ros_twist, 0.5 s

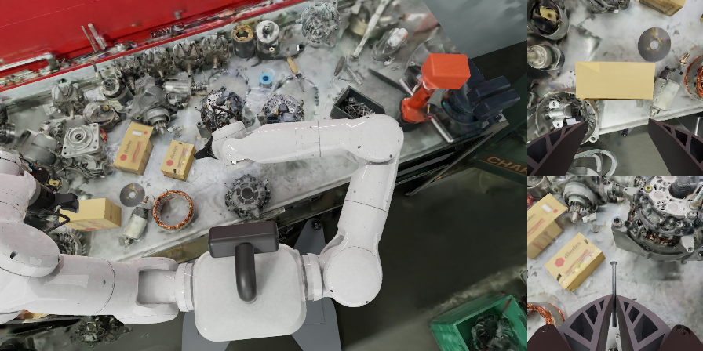R 402 83 195, 42 29 -86, 39 -91 -12, 4. L 236 495 233, 0 0 -100, 3 -100 0, 70. Camera -48 -31 1150, 35 -2 -94, -9 -100 -1

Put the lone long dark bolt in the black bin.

right_twist: {linear: {x: 0.054, y: -0.265, z: 0.042}, angular: {x: -0.01, y: 0.02, z: 0.00}}
right_gripper: {position: 0.000}
left_twist: {linear: {x: 0.000, y: 0.000, z: 0.000}, angular: {x: 0.00, y: 0.00, z: 0.00}}
left_gripper: {position: 0.071}
